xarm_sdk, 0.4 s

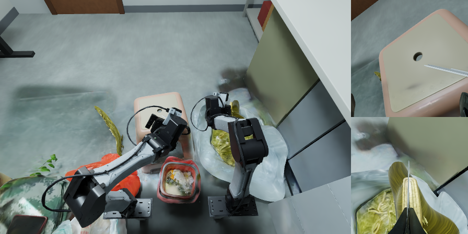R 476 -269 496, 64 -62 -44, -46 -78 43, 1. L 330 73 611, 87 16 -47, -11 -86 -50, 97. Camera -107 20 1297, 55 -1 -84, -2 -100 0
right.set_servo_cartesian([476.2, -269.4, 496.2, 136.2, -52.1, 6.5])
right.set_gripper_position(10)
left.set_servo_cartesian([329.6, 72.9, 611.1, -133.0, -46.4, -45.4])
left.set_gripper_position(844)

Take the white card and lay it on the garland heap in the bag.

right.set_servo_cartesian([465.9, -272.9, 454.6, 132.6, -48.2, 20.4])
right.set_gripper_position(0)
left.set_servo_cartesian([323.7, 133.7, 612.7, -146.4, -45.7, -30.6])
left.set_gripper_position(850)
